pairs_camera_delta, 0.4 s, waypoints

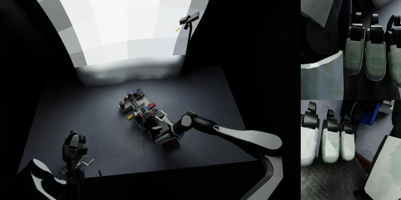R 24 116 909, 0 -27 96, 48 -84 -24, 49, tips 50 112 67, 57 41 74, 21 75 0, 32 74 -16, 44 72 -32. L -347 161 769, -8 -85 -52, -38 -46 80, 11, tips 37 -90 65, 38 -58 71, 15 -76 5, 31 -74 -7, 46 -73 -20. Camera 953, 0 -45 -89

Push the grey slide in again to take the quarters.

R: position x=-3 y=-3 z=+3 rotation rx=+0.8 ry=+0.1 rz=+0.4 grip=+5 thumb thumb_x=+0 thumb_y=-1 thumb_z=+0 index index_x=+0 index_y=+0 index_z=+0 | L: position x=+0 y=+0 z=+0 grip=+5 thumb thumb_x=+0 thumb_y=+1 thumb_z=+0 index index_x=+0 index_y=-1 index_z=+0 middle middle_x=+0 middle_y=+0 middle_z=+0
